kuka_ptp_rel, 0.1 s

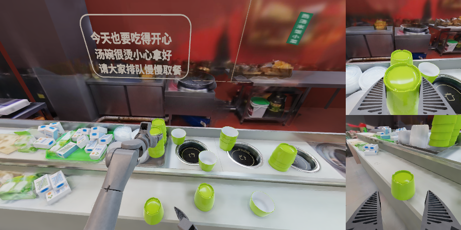R joints -87 -17 -22 -104 -9 -3 15, 334 49 -16, 61 61 -50, 70 -71 0, 119. L joints 47 -1 8 -110 2 52 -2, 704 130 181, 86 -13 -49, -15 -99 0, 88. Base. Camera 59 23 734, 84 -1 -54, -1 -100 0

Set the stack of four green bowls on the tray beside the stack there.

R: GRIP(119.2)
L: PTP_REL {A1 0.27, A2 0.00, A3 0.00, A4 1.01, A5 -0.01, A6 -1.30, A7 0.00}
L: GRIP(47.3)
